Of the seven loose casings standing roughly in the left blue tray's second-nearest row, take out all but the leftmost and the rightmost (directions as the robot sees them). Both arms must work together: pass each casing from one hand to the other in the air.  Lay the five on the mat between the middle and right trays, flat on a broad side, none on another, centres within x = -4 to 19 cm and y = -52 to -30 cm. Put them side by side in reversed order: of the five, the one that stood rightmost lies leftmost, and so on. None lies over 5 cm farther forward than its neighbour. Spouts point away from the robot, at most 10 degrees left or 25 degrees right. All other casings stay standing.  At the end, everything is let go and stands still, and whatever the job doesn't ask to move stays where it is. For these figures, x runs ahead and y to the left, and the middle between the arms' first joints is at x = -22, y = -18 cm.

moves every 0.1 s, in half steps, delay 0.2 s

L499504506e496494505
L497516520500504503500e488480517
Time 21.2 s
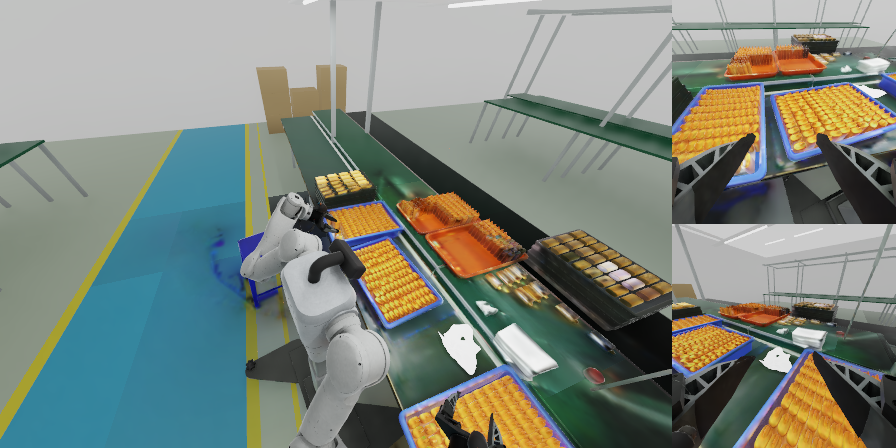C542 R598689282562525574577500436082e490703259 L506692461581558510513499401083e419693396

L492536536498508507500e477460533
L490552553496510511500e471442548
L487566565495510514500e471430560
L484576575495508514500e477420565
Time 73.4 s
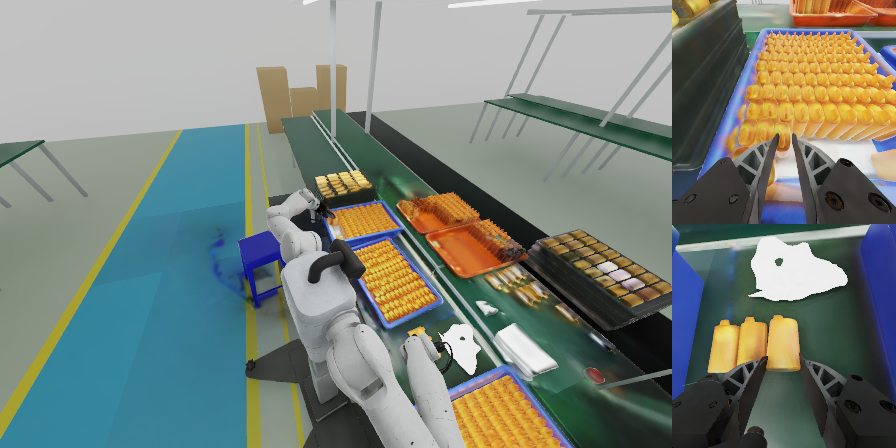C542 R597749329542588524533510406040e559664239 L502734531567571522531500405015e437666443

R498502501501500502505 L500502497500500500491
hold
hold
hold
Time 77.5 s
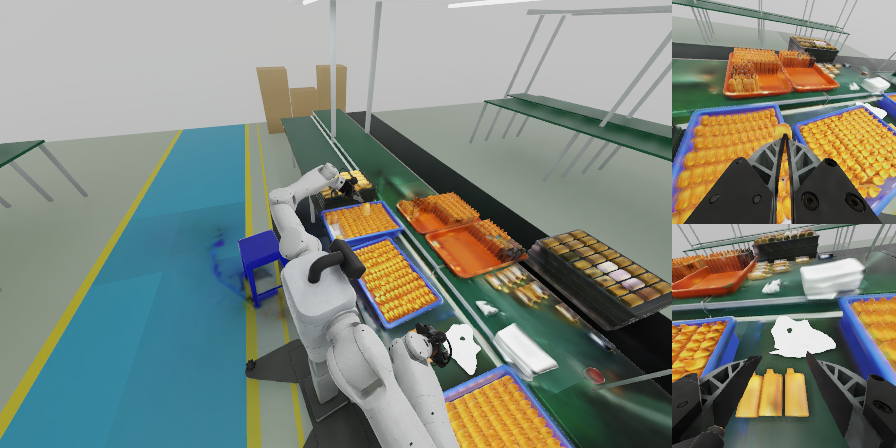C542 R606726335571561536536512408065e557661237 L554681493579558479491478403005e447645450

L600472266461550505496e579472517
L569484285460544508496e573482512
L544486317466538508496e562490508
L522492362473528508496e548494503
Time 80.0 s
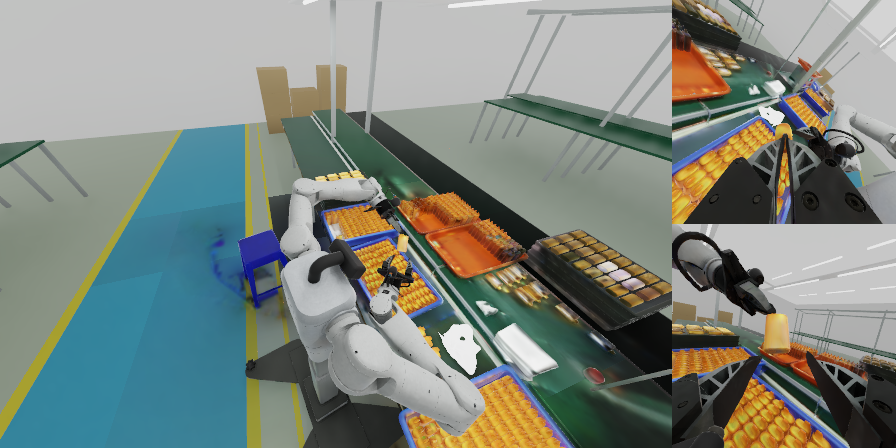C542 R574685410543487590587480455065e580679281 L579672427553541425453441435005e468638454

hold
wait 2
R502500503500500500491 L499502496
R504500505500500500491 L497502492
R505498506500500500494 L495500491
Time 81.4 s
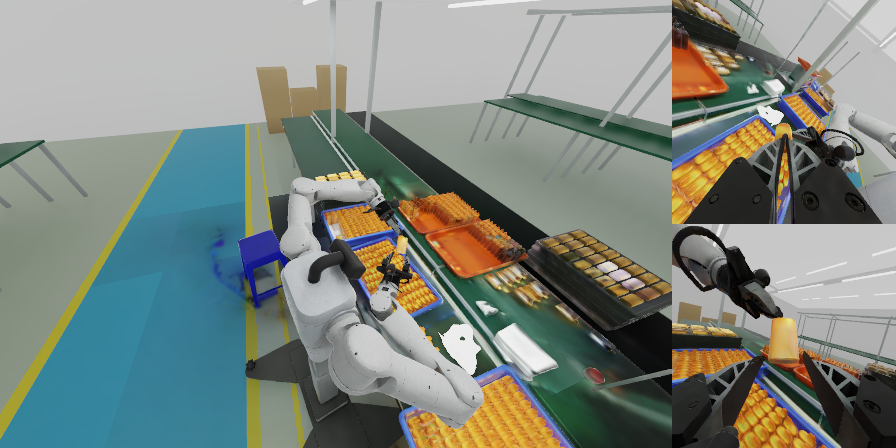C542 R575686413542487590587479456056e581679284 L578673424553541425453441434005e467637454

R505496504 L498502497
R505498504 L496502495
R506498505 L496502495
R505496506 L496502495
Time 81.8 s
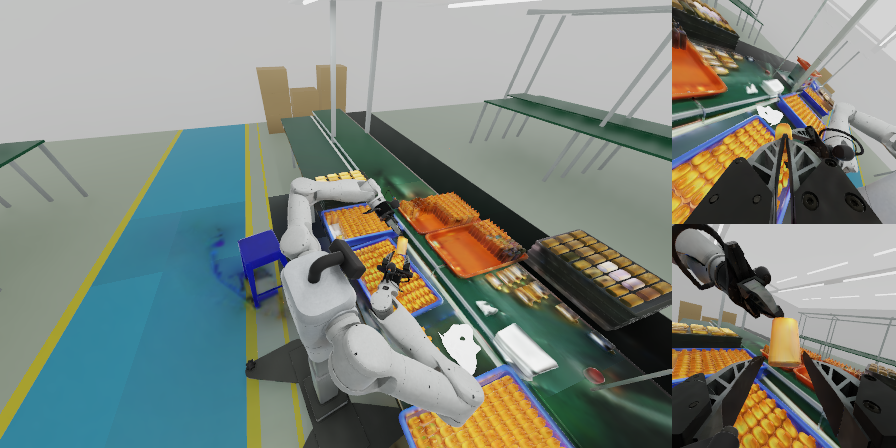C542 R575686414542488590587478456056e581678284 L577673423553541425453441434005e466637454

R505496504 L498502497
R504496502500500500460
R503498500500500500460
R503496500500500500460
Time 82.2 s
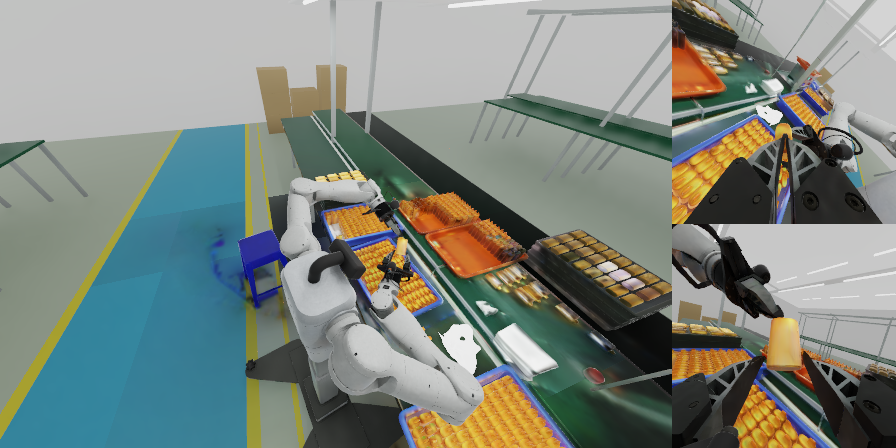C542 R576686414542488590587478457041e581678285 L577673423553541425453441434005e465637454

R503498500500500500460
R503496500502500499460
R502498499502500499460
L500502497498500501518
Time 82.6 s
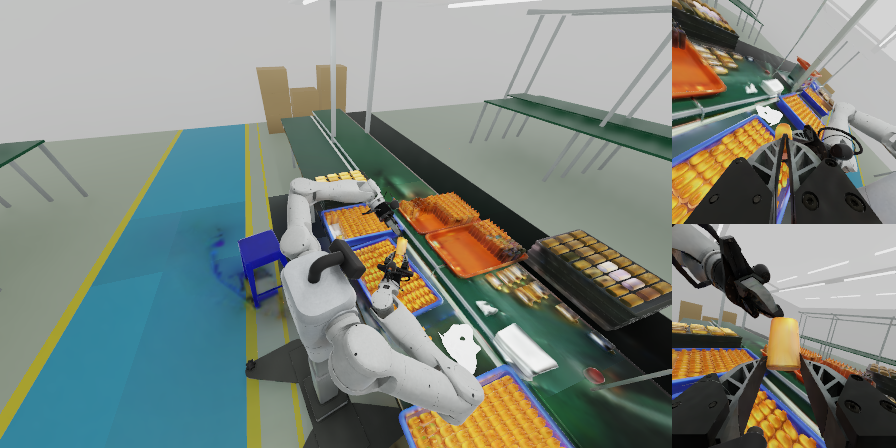C542 R576686415542488590588478457040e581678285 L577673423553540425453441434005e465637454

L499502498498500501518
L499502498500500500513
hold
hold
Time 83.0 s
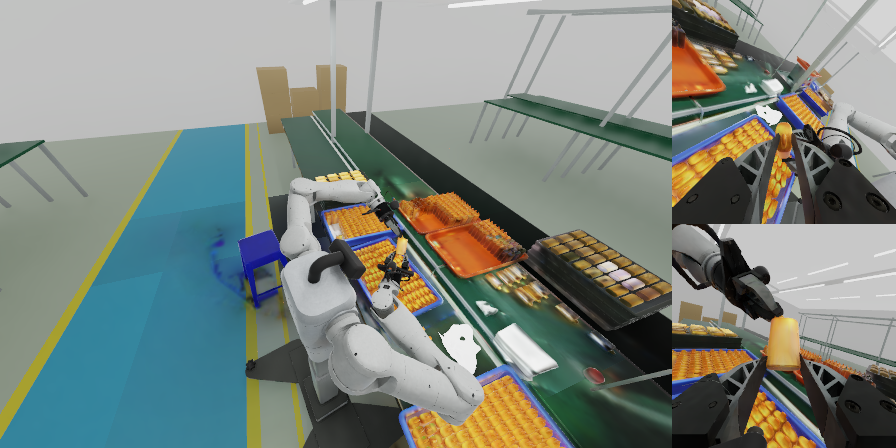C542 R576685414541487590587478457040e581678285 L577673422553540425453440435021e465637454

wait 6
R511508491498504504490e497502490
R539534465495512516490e489508466
R570566426492522532490e478512431
R592596386487532543490e463512402
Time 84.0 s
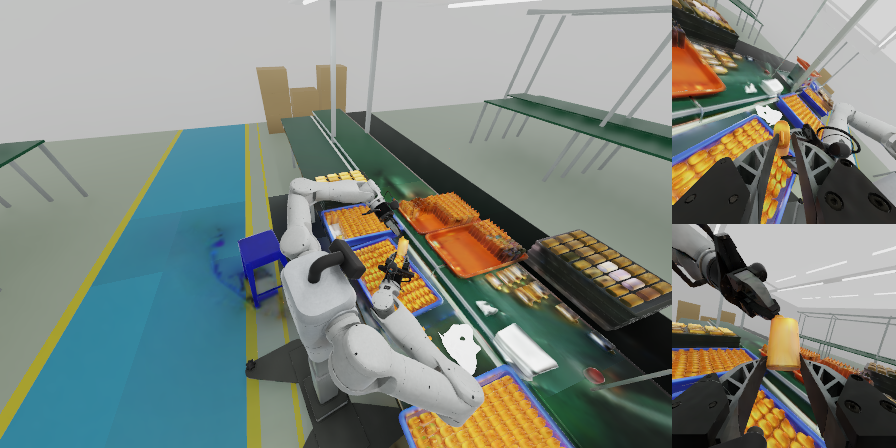C542 R580688411546491589587482453040e579679279 L577673422553540425453441435021e465637454

R595620351482540549490e448504383
R583632320480544553490e438490376
R564630297479546551490e429468375
R541618287477546545490e429448385
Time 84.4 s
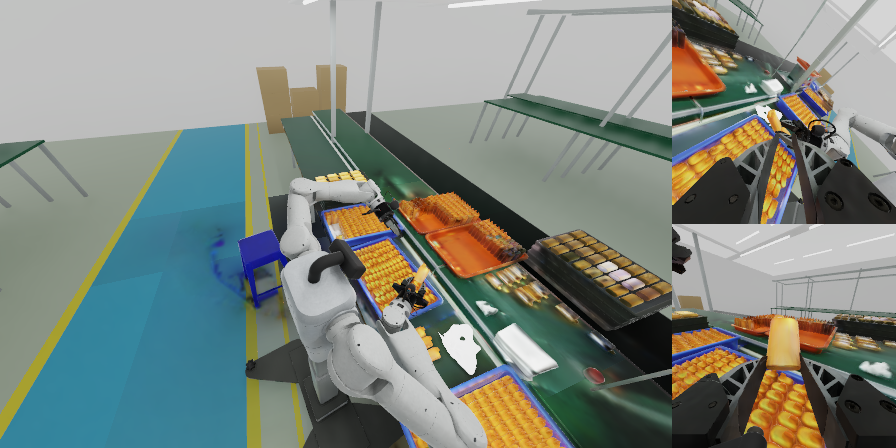C542 R599713381567521572573503431040e570678260 L577673422553540425453441435021e465637454

R517598293478542540490e436432403
R499576312478536534490e444422424
R489552345480528526490e457426445
R483530387483520518490e470440465
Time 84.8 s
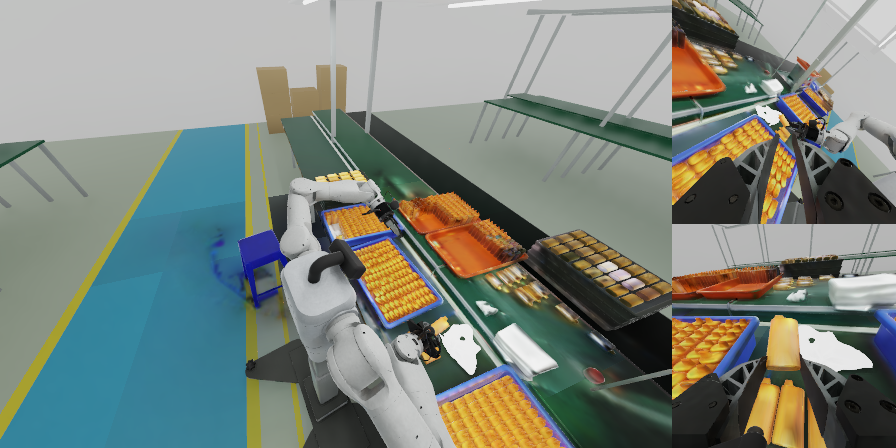C542 R605735338574552542545508411040e558667240 L577673422553540425453441435021e465637454

R486514435491512512490e484462482
R493504478498504504490e494484492
hold
R498498504
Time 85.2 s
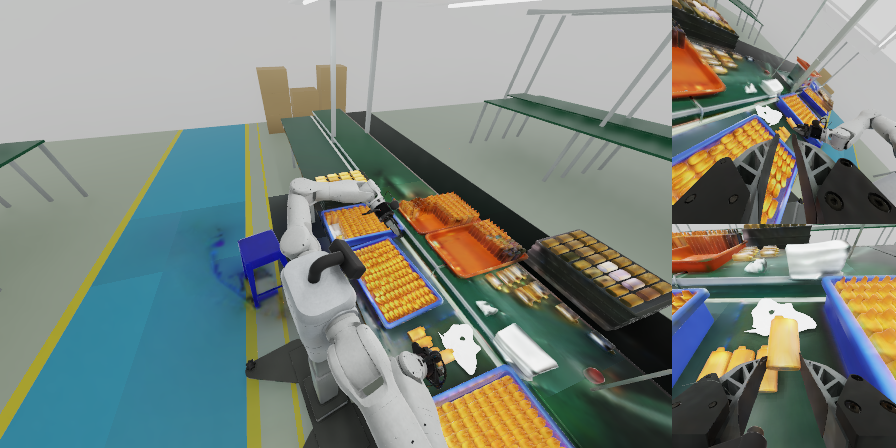C542 R603739322573562530535504407040e553658234 L577673422553540425453441435021e465637454

R498498504
R498498504
R498498504
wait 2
L502504519504496499500e497500500
L500508568512486496500e483500498
L493514639523472490500e466504496
L475520704531460488500e448510492
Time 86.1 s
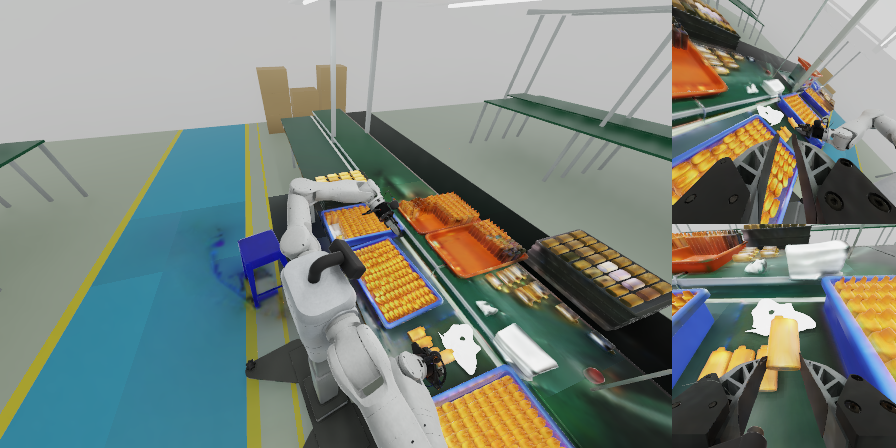C542 R603739322573561531536505407040e553658234 L577674428556542429455444431021e463638453

L443524748538452491500e439518489
L406532774542444493500e431528485
L365548778540442497500e428538482
L329570760536442500500e433550478
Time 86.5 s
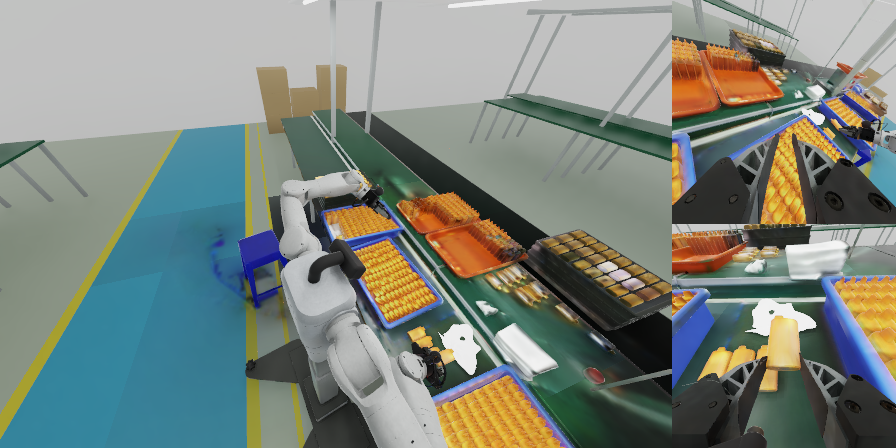C542 R603739322573561531536505407040e553658234 L566681476577553465478470407021e453641451

L302596725529446508500e442558477
L288628681521452517500e453564475
L303632631513460517500e466572476
L333624588510468513500e479572479
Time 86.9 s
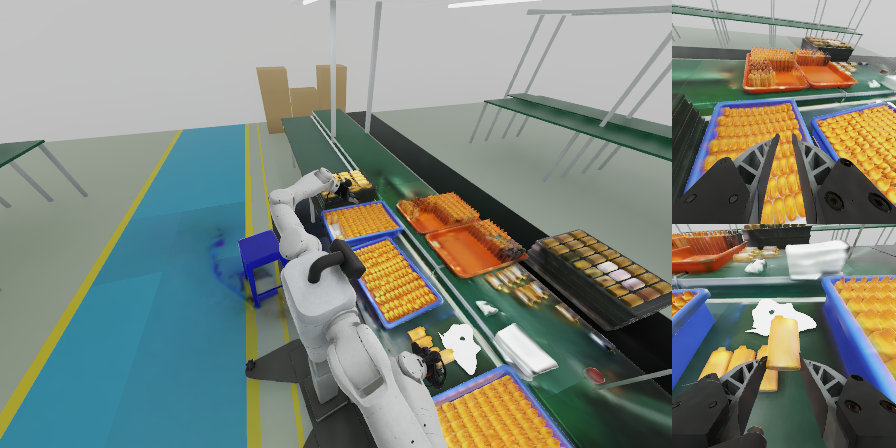C542 R603739322573561531536505407040e553658234 L527701522577563508516493401021e441651447

L364620549503474513500e485560481
L406598522500484513500e495542486
L446560509499492506500e500526493
L480522503e500512497
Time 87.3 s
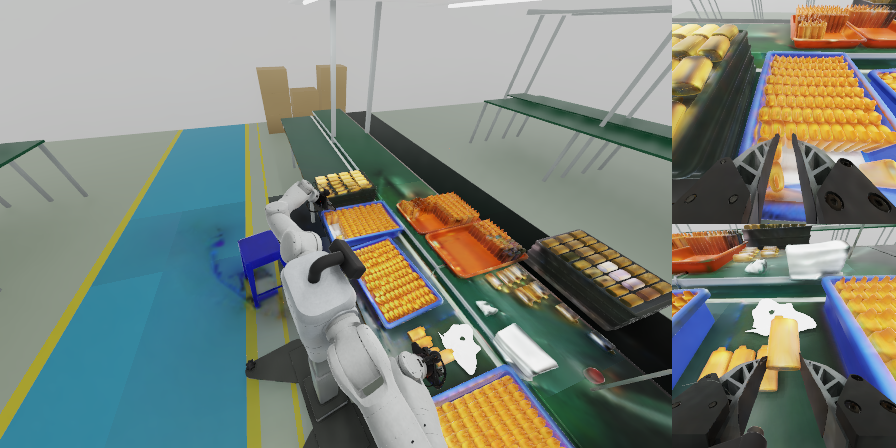C542 R603739322573561531536505407040e553658234 L498725535567570523533500406021e437662444

L496504501
hold
hold
hold
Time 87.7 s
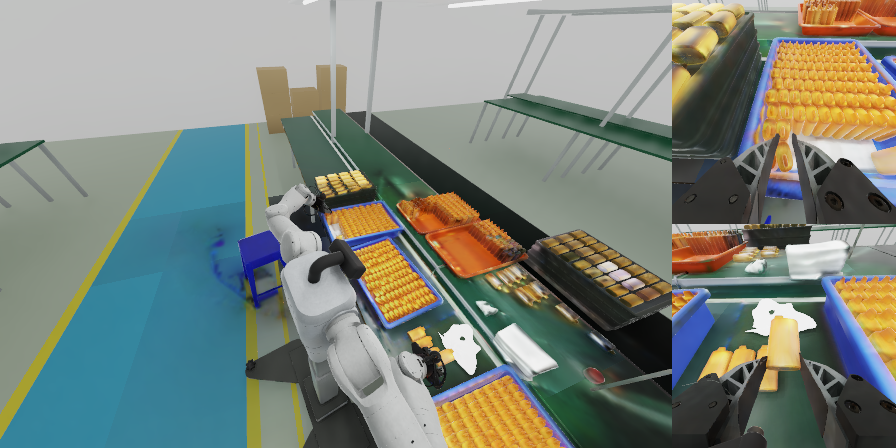C542 R603739322573561531536505407040e553658234 L496727535567570525534500406021e437665443

R499512496493500513490 L506506501
R495524491487500525490 L514512505
R504512495492500519490 L513508507
R507514490489500519490 L516504508
R503522485484500525490 L517506509
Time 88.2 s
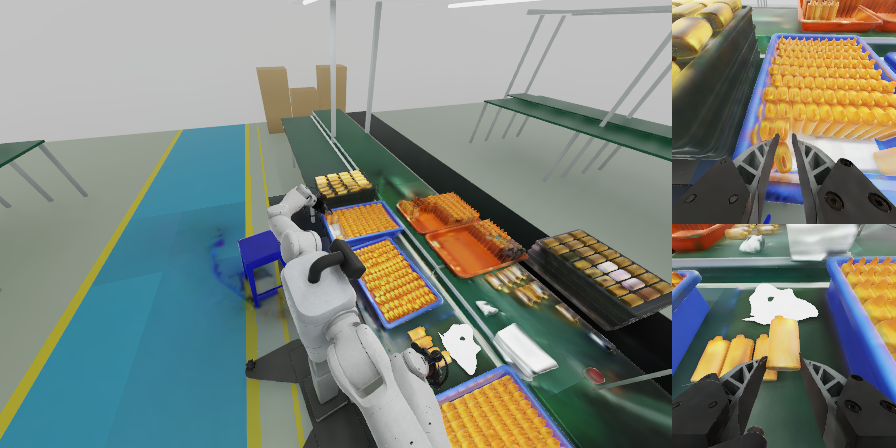C542 R601743322563572527536504407040e554658234 L497730536567571524534500406021e439666444

R507512492491502517490 L513506507500502500500
R508512494491502517490 L514508505
R500522487487500525490 L516514508
R510510493493502513490 L512512503
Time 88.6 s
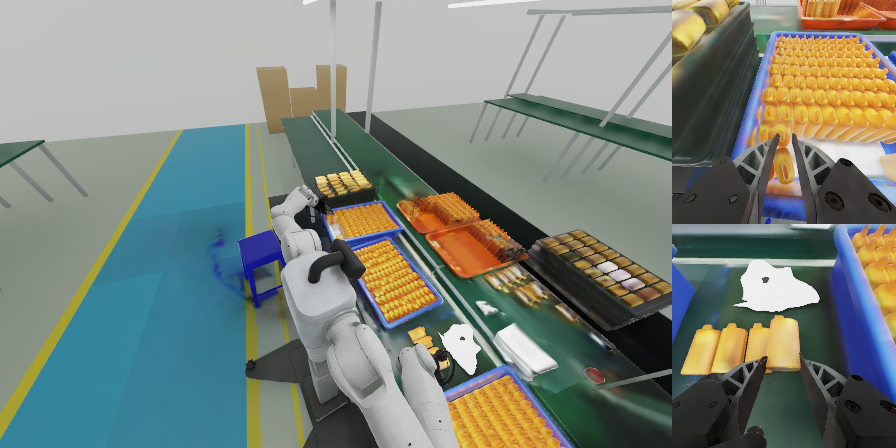C542 R600748319549585520536501407040e555658235 L500732537566571523533500406021e443667445

R512504496 L510504503
R503506498 L505502504
R502506496500500500514 L503504500500500500478
R500504497498500501507 L503500500500500500478
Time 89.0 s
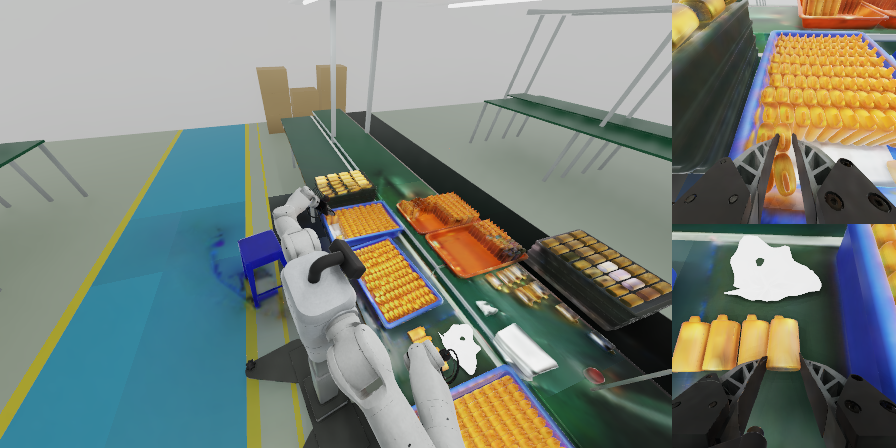C542 R601749318545588517535500406040e556660236 L501734537567571524533500406021e445668446

R501504494498500501505 L500500500500500500491
L500498500500500500495
R502502496 L500498500500500500495
R502502496 L500500500500500500495
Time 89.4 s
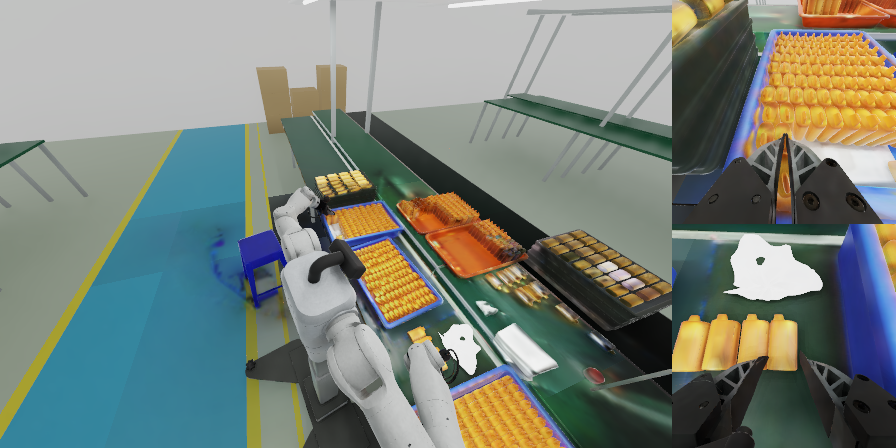C542 R601749319544588517536500407047e556660236 L501734537567571523533500406005e445669446

R500488497 L500488500
R500476500 L500476500
R501476504 L501476502
R503476508504500495500 L500478500
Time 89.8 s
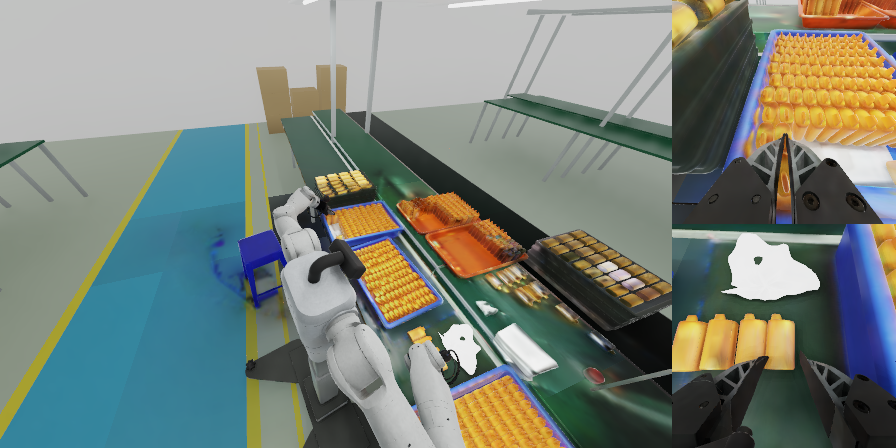C542 R601748318544589516535500406047e556659236 L501732537567571523533500406005e444668446

R506472511504500492500 L500474500
R507470512505500491500 L500472500
R507468512507500490500 L500472500
R507470512505500491500 L497472500
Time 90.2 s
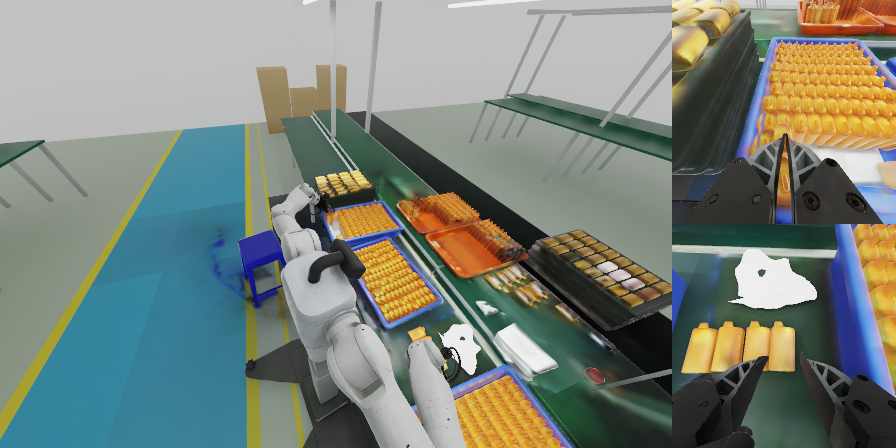C542 R602742319549585518534500406047e555657235 L502727537567571523533500406005e442664446

R505470514505498491500 L498472501
R507468512504498489500 L499474498
R503480508504500495500 L502484499
R506482511505500491518 L499486498
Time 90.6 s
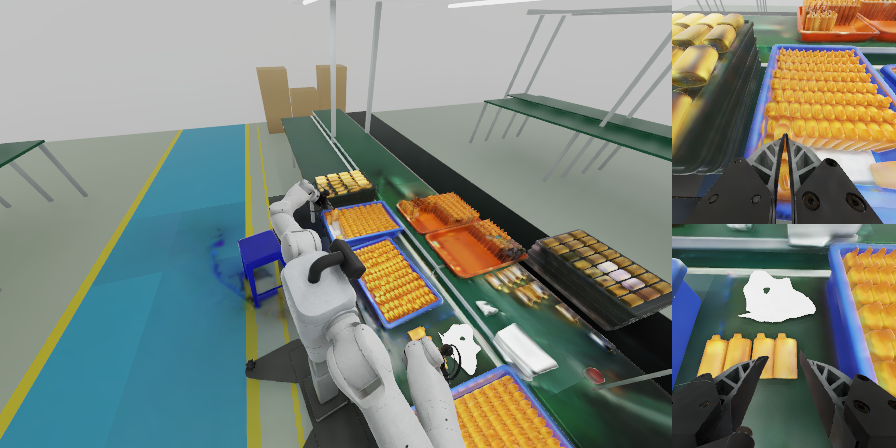C542 R603737321554582521535501406047e555656234 L502722537567571524534500406005e441662446

R511476514509500485518 L499482498
R507480515509498485511 L500476500
R505480514508498484500 L500478500
R499490508504498492500 L500486500
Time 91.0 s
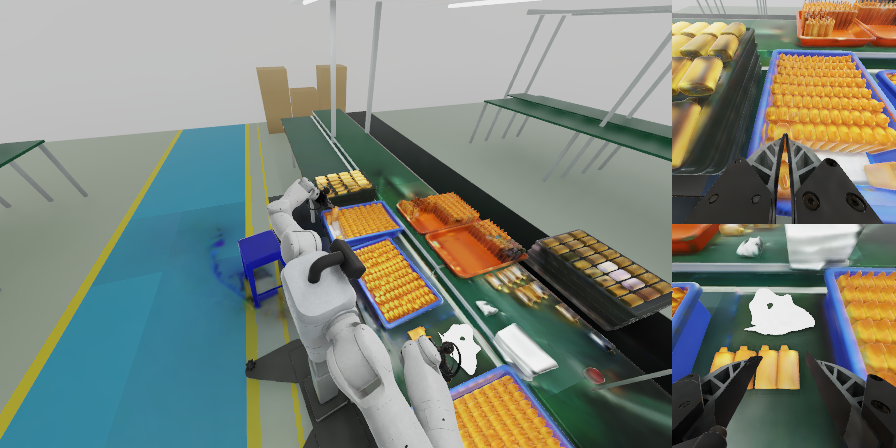C542 R606732324562575525535503406065e554655234 L501718537567571524534500406005e439660445

R499490508505500494500 L500486500
R506482511507500487500 L499480498
R507480512508498484500 L500474500
R505480514507500487500 L500476500
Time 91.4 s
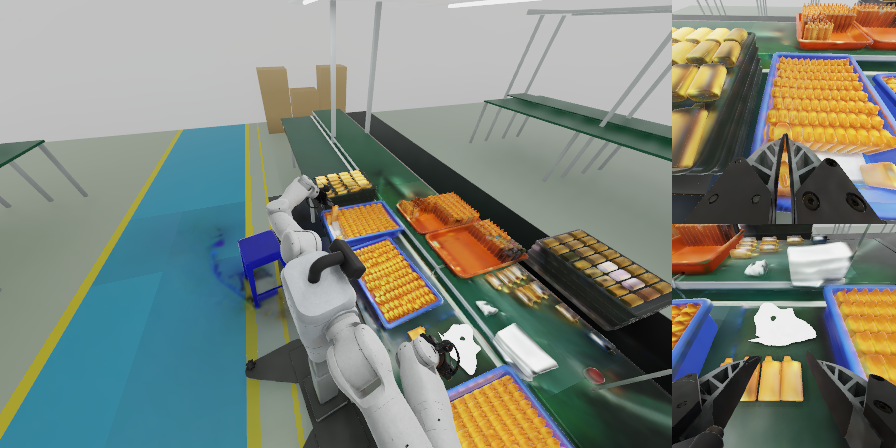C542 R608728326568567528535504406065e554655234 L501714537567571524534500406005e439660445

R500490510505500494500 L500486500
R495500506 L502494499
R495502504
R497502502
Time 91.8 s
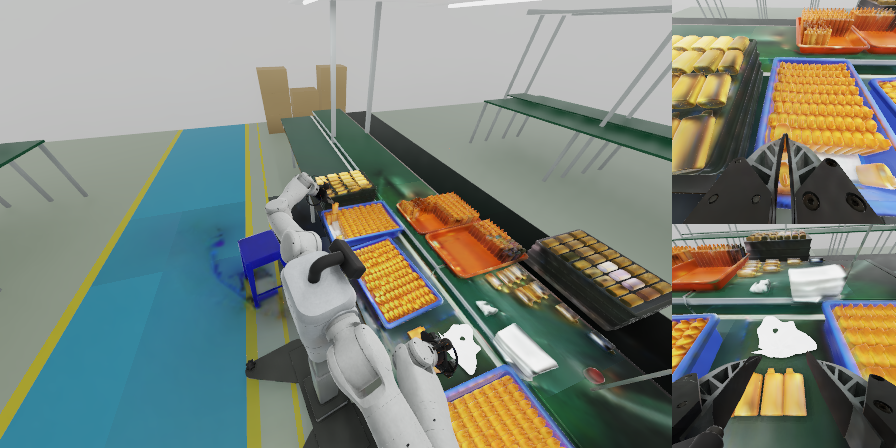C542 R609726327573562530535505407065e554655234 L502711537567571524533500406005e438659445

R497500502
R497500502
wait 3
L509492498e500498500
L535466490501506494495e502486503
L576432474500514490495e506470508
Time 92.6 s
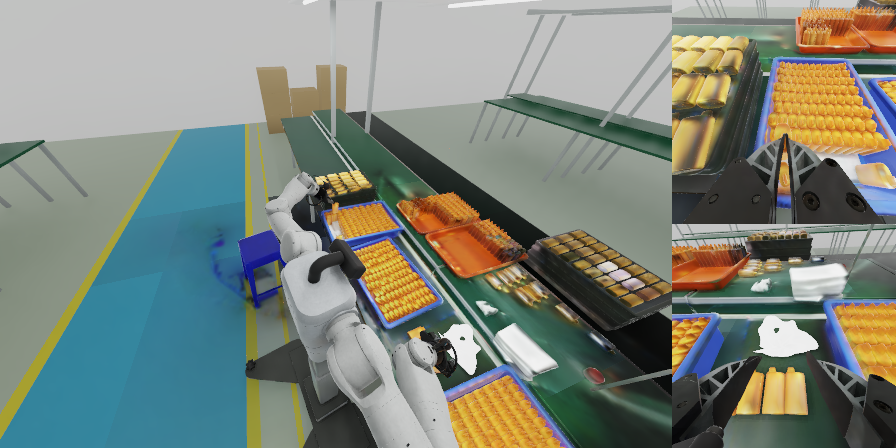C542 R609726327572562531536505407065e554655234 L502711537567571523533499406005e439658446

L615406449497522487495e513454513
L651394417493530485495e522446516
L671402378487538487495e535442519
L684416336480546490495e547444522
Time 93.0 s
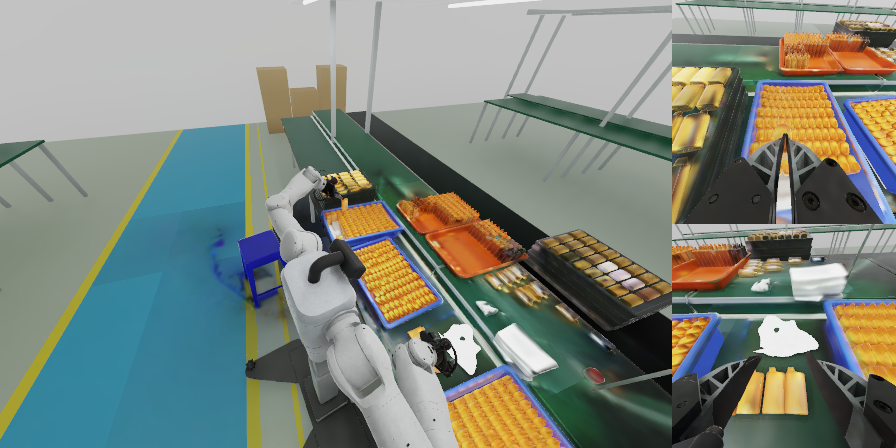C542 R609726327572562531536505407065e554655234 L524693527577563511520494402005e442651448

L684436293472552494495e560448522
L669452264468554497495e567456519
L643468246461556502495e572468518
L606486244458554507495e575480516
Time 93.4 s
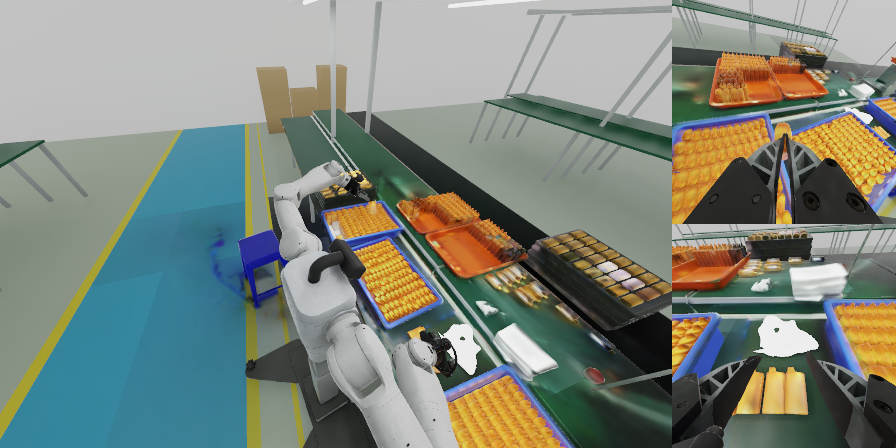C542 R609726327572562531536505407065e554655234 L561676487578556472485474405005e452641451

L571498261459548509495e569490510
L542498296465540510495e559496508
L521496347472530509495e546500505
L511498409482518506495e530502502
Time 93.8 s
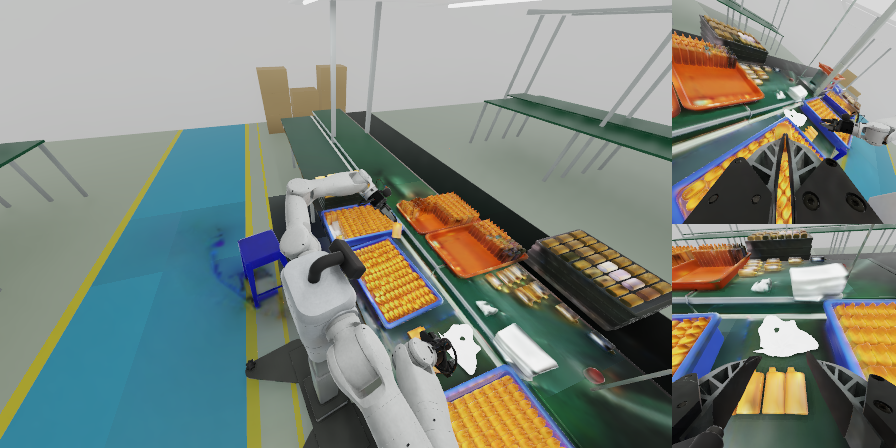C542 R609726327572562531536505407065e554655234 L578673439560544433457447427005e464638454

L503502465492508503495e513502500
L501502492
hold
hold
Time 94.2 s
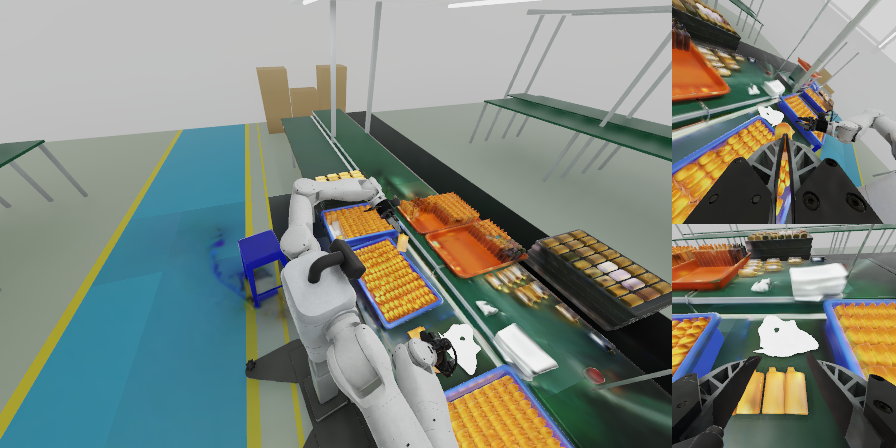C542 R609726327572562531536505407065e554655234 L579673427552540425453440435005e469638454

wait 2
R500498510500498497500e502508503
R505492542505492491500e513526513
R508482582512484483500e525548526
R507470621517476477500e539564544
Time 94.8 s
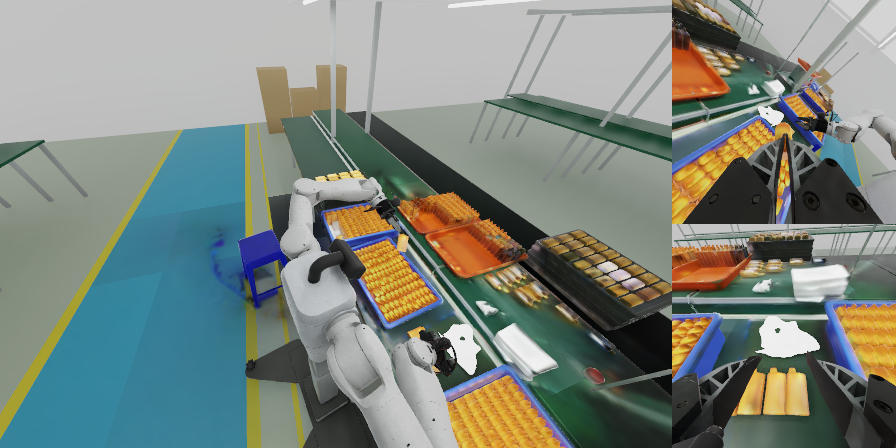C542 R609725331573559534539505408065e556659236 L579673427552540425453440435005e469638454

R495454655520468470500e550574562
R475434681522462463500e559574583
R449418693523456457500e564562602
R423406693522454453500e565546614
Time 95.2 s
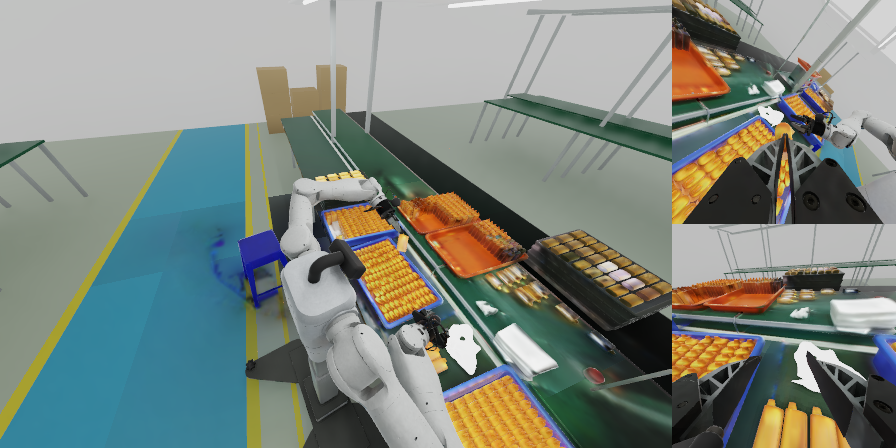C542 R607715362574536557560506420065e565671248 L579673427552540425453440435005e469638454

R401400677519454450500e560530620
R386406653518456451500e551514615
R387420622516462455500e540502601
R405442586512470466500e528496579
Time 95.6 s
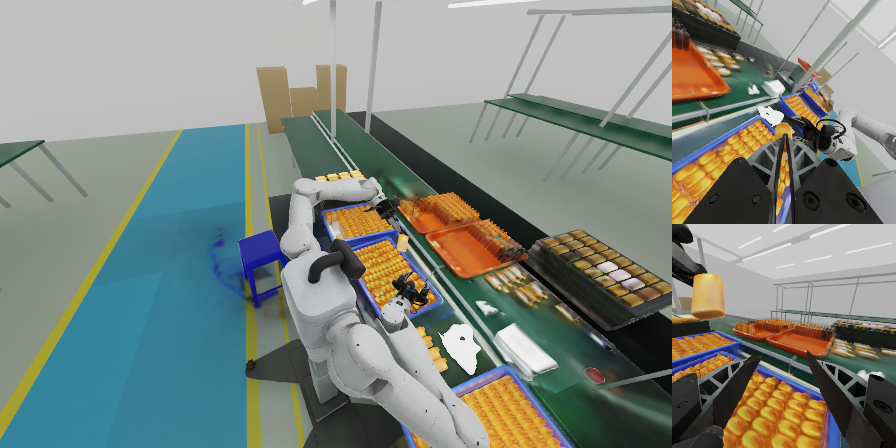C542 R587694399556501583582491444065e576679269 L579673427552540425453440435005e469638454

R443468547507482480500e515492546
R481488517503494490500e506496518
R498498504
hold
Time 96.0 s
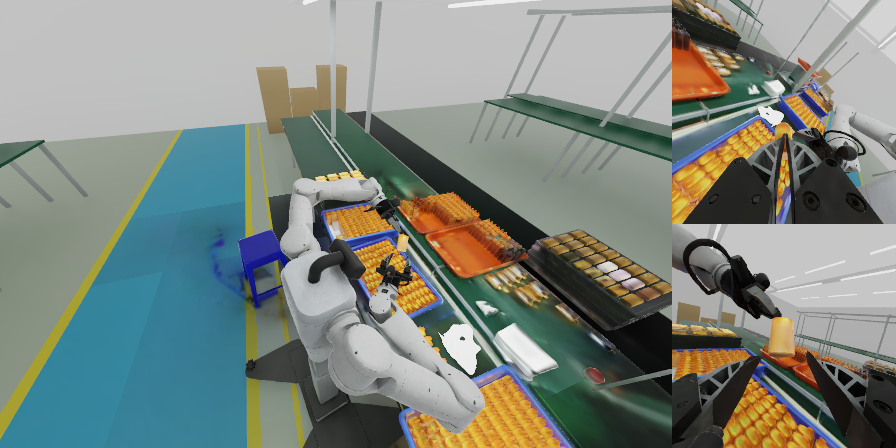C542 R574686410542487590587480456065e580679281 L579673427552540425453440435005e469638454

hold
hold
R504500505500500500490 L498500497
R503500508500500500490 L497500492
R503498508501500502494 L495500491
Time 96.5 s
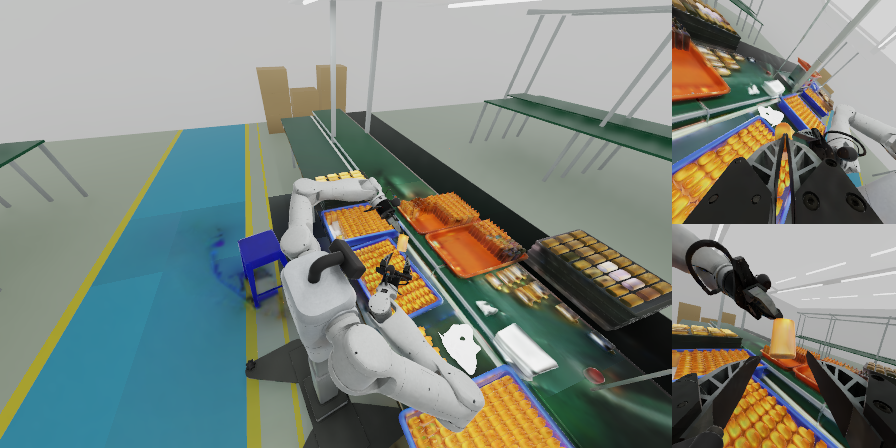C542 R574686411543487590587479456061e580679282 L579673427552540425453440435005e469638454

R503496508 L495498494
R505496506 L495498494
R505496506 L496498495
R505496506 L496498495e496488498
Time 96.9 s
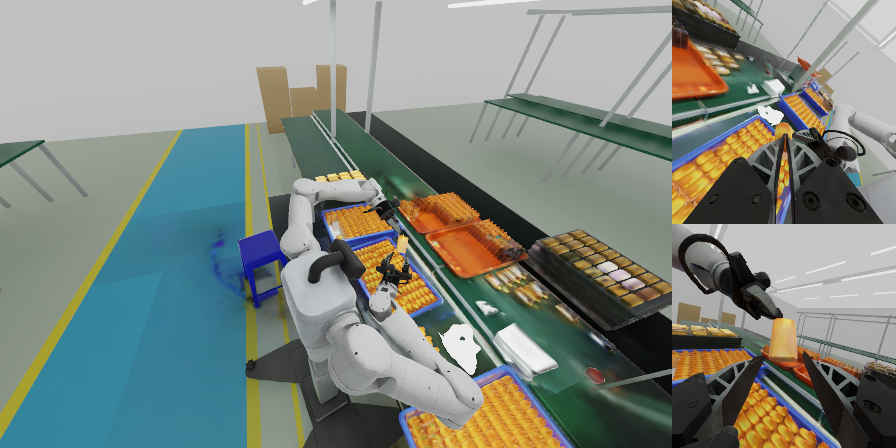C542 R574686412543488590587480456056e581679283 L578673425552540425453440435005e468638454

R503496508 L498498494e496488498
R503498508503502500500 L497500492
R504496505 L497498492
R504498505 L496500495
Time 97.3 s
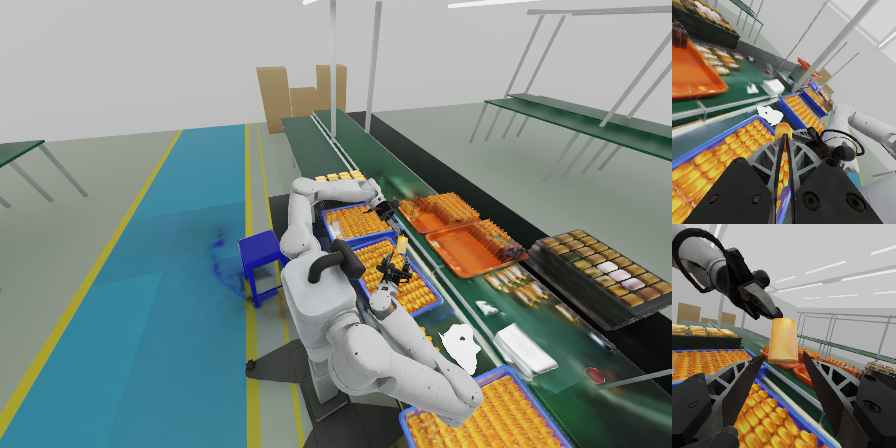C542 R575686413543487589587480455056e581679284 L578673424552540425453441435005e467637454

R504498505 L496500495
R504498505 L496502495
R504498505 L496502495
R502498506 L495500494
